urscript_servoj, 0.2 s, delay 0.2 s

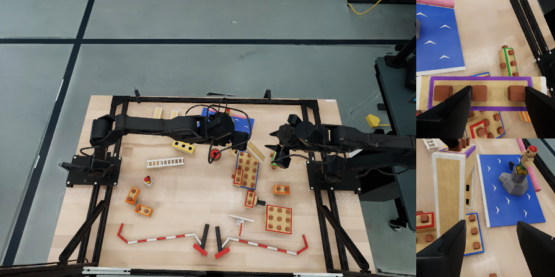R joints -7 46 40 -37 15 4, 79 -206 202, 35 67 -65, 92 -36 13, 42. L joints 6 112 97 -31 -13 -62, 81 -75 199, 28 -65 -71, -41 -75 53, 45. Camera -307 13 1034, 42 1 -91, 2 -100 0
servoj([-0.1178, 0.8022, 0.7063, -0.6443, 0.2703, 0.0667]) # right
rq_move(121) # right
servoj([0.1003, 1.9598, 1.6896, -0.5377, -0.2276, -1.0738]) # left
rq_move(110) # left

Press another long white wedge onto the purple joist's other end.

servoj([-0.2013, 0.7700, 0.6939, -0.7169, 0.2080, 0.0115]) # right
rq_move(120) # right
servoj([0.0828, 1.9588, 1.7061, -0.5682, -0.2237, -1.0265]) # left
rq_move(255) # left
